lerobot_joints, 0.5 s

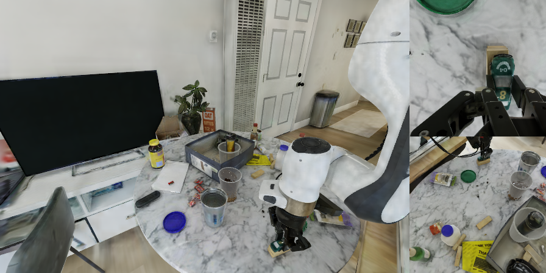R joints 30 22 3 -152 -21 175 -11, 315 244 46, 0 0 -100, -90 43 0, 27. Camera 246 619 567, 66 -61 -44, -69 -72 -3
{"j1.pos": 29.5, "j2.pos": 22.3, "j3.pos": 3.3, "j4.pos": -152.1, "j5.pos": -21.0, "j6.pos": 175.1, "j7.pos": -11.4, "grip.pos": 30}

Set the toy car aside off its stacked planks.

{"j1.pos": 28.2, "j2.pos": 19.3, "j3.pos": 6.5, "j4.pos": -150.0, "j5.pos": -15.7, "j6.pos": 169.9, "j7.pos": -5.5, "grip.pos": 0}
